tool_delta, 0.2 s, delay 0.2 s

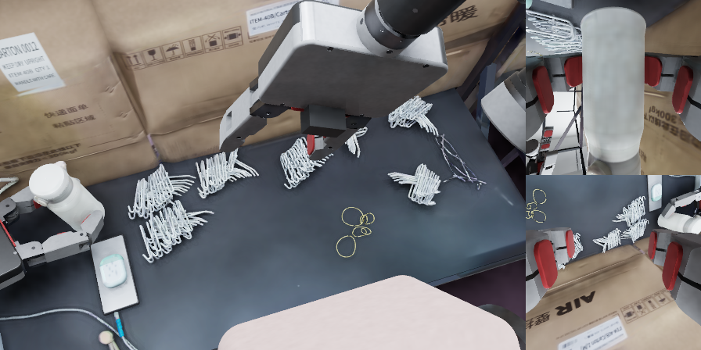R 13 547 286, -32 94 11, -95 -32 -3, 106. L -325 815 302, 74 34 58, -63 4 78, 45. Camera 897, 0 92 40, 100 0 0

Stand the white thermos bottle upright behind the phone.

R500500500 L525522463490503501457
